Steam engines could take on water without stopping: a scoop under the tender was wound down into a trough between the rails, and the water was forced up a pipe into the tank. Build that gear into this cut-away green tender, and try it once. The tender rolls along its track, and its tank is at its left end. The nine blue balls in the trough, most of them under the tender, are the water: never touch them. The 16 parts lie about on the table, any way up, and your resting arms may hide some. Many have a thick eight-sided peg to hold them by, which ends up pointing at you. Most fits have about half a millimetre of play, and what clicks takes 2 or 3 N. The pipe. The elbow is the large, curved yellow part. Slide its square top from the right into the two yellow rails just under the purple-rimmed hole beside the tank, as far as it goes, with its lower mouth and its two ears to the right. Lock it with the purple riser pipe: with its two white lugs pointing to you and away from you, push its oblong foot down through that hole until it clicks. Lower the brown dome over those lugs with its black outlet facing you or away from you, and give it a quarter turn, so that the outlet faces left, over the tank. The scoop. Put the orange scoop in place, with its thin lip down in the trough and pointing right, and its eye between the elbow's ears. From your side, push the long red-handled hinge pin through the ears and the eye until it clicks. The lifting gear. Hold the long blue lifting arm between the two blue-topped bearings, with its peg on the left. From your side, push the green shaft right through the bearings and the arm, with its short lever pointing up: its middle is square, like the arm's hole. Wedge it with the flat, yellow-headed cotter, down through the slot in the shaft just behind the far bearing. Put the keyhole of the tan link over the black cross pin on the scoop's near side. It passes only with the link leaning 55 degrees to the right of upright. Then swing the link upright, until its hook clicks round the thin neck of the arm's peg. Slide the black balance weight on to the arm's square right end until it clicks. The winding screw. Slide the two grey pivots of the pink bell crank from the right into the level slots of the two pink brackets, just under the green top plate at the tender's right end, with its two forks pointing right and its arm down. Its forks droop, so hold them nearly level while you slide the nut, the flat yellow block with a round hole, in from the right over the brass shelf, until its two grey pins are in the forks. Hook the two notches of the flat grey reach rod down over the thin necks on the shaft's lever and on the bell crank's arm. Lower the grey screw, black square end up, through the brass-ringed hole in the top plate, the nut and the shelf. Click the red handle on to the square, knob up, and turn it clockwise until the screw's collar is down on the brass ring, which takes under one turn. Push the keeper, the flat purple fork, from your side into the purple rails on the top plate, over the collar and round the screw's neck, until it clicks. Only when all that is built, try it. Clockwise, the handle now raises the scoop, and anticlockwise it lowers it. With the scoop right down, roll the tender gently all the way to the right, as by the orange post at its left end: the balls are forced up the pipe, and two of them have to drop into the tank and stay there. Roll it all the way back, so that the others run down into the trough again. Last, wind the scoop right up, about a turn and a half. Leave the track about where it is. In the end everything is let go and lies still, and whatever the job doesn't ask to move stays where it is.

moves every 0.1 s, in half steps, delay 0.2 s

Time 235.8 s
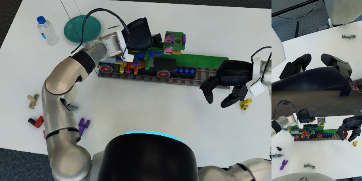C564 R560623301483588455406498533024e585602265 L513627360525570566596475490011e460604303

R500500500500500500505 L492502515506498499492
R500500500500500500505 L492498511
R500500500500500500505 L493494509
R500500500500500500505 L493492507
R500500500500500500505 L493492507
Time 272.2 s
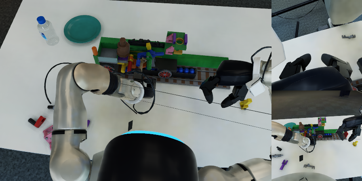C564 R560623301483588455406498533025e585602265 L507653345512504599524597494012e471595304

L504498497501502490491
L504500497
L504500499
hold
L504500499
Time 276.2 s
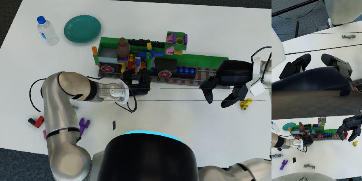C564 R560623301483588455406498533025e585602265 L505652345510504599573568490019e460604303

L506498499500502500506
L504498499502502498505
L512484484502500498505
L520472471500500498505
L511474464493492491505
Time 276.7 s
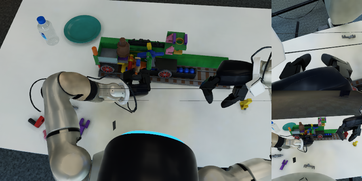C564 R560623301483588455406498533025e585602265 L506651345511503599573567490020e460603303

L495482468485482482505
L481490481480474475509
L475492492480470473509
L467498497480468473512
L464500499480470473510
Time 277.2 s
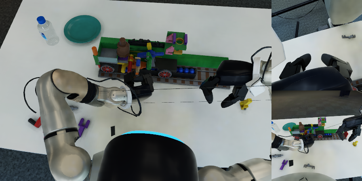C564 R560623301483588455406498533025e585602265 L505647339500511599582557494022e457600302

L460502502480470471513
L456502502482468472511
L452502503482468472513
L448502504484468472511
L442504506484466474509
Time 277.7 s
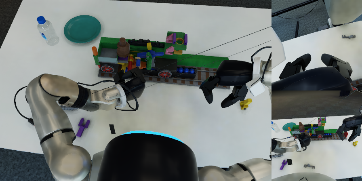C564 R560623301483588455406498533025e585602265 L495647340480526594591540509032e451602299

L440506507484468474508
L434508506486466474507
L430508506488466473506
L428508506490466475505
L424508507490466475505
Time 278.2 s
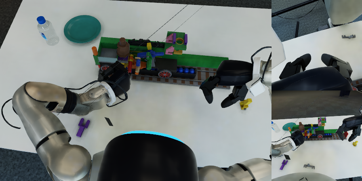C564 R560623301483588455406498533025e585602265 L480649342461542582592525531036e444603295

L450504503493478483505
L448504504494478485505
L438506503496474484505
L440506503496476486505
L438504503498476488505
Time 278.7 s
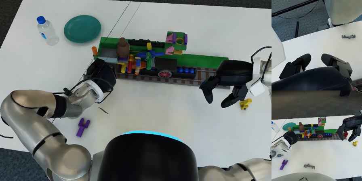C564 R560623301483588455406498533025e585602265 L466650342451552570586515548036e439603290

L430504504498474486500
L430504504498474488500
L430502504498474488500
L426500503500472488500
L423502499501472490500
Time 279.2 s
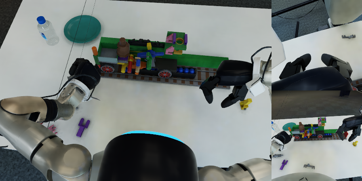C564 R560623301483588455406498533025e585602265 L452651343445558560577508563037e435603286

L427500500501476492500
L436498501501480494500
L443498500501482494500
L454498501501484496500
L464498499502488498500
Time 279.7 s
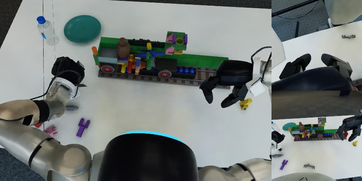C564 R560623301483588455406498533025e585602265 L438651343439562549565503576037e433603282

L468498501502490498500
L471500498500490500500
L472500500500492500500
L471500498500492500500
L471498498502492500500
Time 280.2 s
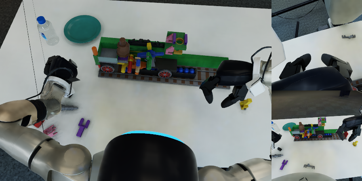C564 R560623301483588455406498533025e585602265 L433651344438563546560501580037e432603281

L474498500502492500500
L476498500500494500500
L482500499
L488500498
L490500497
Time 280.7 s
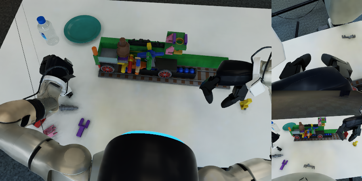C564 R560623301483588455406498533025e585602265 L430651344437564544557500582037e432603281

L492500497
L492500497
L490500497
L492500497
L496498499
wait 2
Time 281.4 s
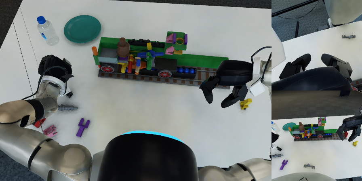C564 R560623301483588455406498533025e585602265 L428651344436564543556500583037e432603281

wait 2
L510514488
L523528476
L532536469
L538540468
L536538467
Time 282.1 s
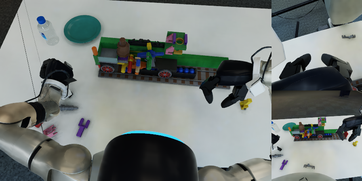C564 R560623301483588455406498533025e585602265 L431655340436564542556501583037e432605281

L535538465
L535538465
L534534469
L523524478
L514524484
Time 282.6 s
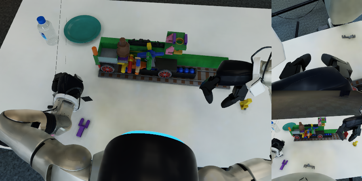C564 R560623301483588455406498533025e585602265 L438664333436564543556500583037e434612283

L508526487
L507528491
L503518495
L500514500
L494512503
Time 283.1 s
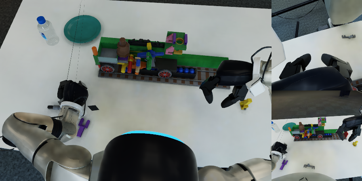C564 R560623301483588455406498533025e585602265 L440669330436564543556500583037e435617283

L493514505
L493516505
L492516503
L496512501498502500461
L500508500498502500461
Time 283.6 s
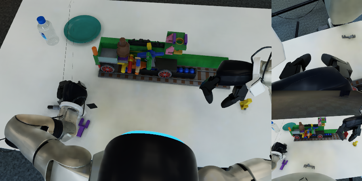C564 R560623301483588455406498533025e585602265 L438671332436563544556499583037e435619283

L504506497498502500475
L504506497498502500482
L504506497498502500482
L506506497498502498482
L503506495
L503506495
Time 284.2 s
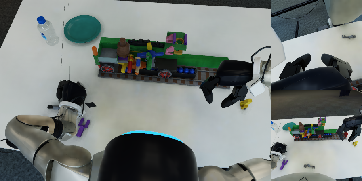C564 R560623301483588455406498533025e585602265 L438671332436563544556499583021e435619282

L503506495
L501504496
L501504496
L501504496
L502504498
L502504498
L502490498
L502476498
L519470489500516500490
L535464489506530501490
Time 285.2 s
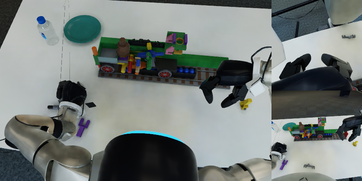C564 R560623301483588455406498533025e585602265 L438671331436565542556502583021e435618282

L547468487508540501490
L553476486510544501490
L554480482508546501490
L554480482508546499490
L554482480508546499490
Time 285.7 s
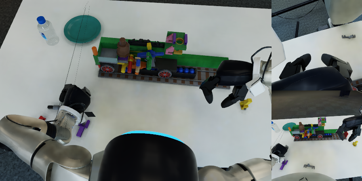C564 R560623301483588455406498533025e585602265 L447668326450565556576502565021e432614280

L556482482508546499490
L556482482508546499490
L554482480508546499490
L553484478508546499490
L553484478508546499490
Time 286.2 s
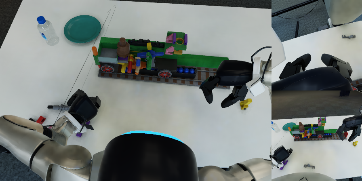C564 R560623301483588455406498533025e585602265 L458667320472566570593501537021e431611280

L553484478508546497490
L553484478506546497490
L553486476506546497490
L555486476506546499490
L555488474506546499490
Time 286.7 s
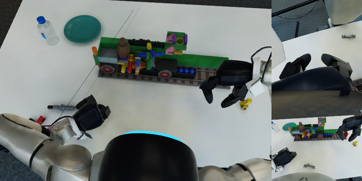C564 R560623301483588455406498533025e585602265 L469665314497565576600500504021e432610280

L553488476506544497490
L538490482504530497490
L531496487504524497490e500504500
L529500490504522497490e502508502
L530498496507522495490
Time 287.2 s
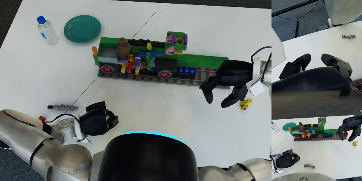C564 R560623301483588455406498533025e585602265 L477665309517566574598500478021e433609282

L522496499508518497490
L512498502508510497490
L507504505506504497490
L505506507506502497490
L503504510508502497490
